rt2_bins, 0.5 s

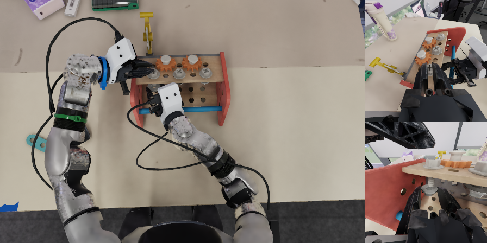R 394 55 112, 84 45 -29, 43 -89 -14, 32. L 417 62 185, 28 -82 -50, -95 -32 1, 10. Camera 103 -6 847, 26 -1 -97, -2 -100 1

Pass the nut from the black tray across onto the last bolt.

0 129 128 129 130 123 128 254 126 130 119 128 128 128 255
